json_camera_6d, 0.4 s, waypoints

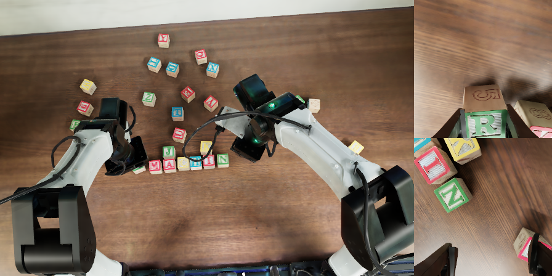R 93 13 854, -18 27 95, 45 -83 32, 59. L -188 68 907, 11 32 94, 92 -40 3, 31. Camera 902, -4 -34 -94
{"right": {"position": [0.093, 0.013, 0.854], "rotation": [-0.874, -0.486, -0.031, 0.451, -0.832, 0.323], "gripper": 0.059}, "left": {"position": [-0.188, 0.068, 0.907], "rotation": [-0.385, -0.859, 0.339, 0.917, -0.398, 0.032], "gripper": 0.031}}

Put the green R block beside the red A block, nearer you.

{"right": {"position": [0.141, -0.011, 0.864], "rotation": [-0.659, -0.737, 0.150, 0.748, -0.619, 0.238], "gripper": 0.059}, "left": {"position": [-0.190, 0.048, 0.844], "rotation": [-0.338, -0.898, 0.282, 0.936, -0.352, -0.002], "gripper": 0.000}}
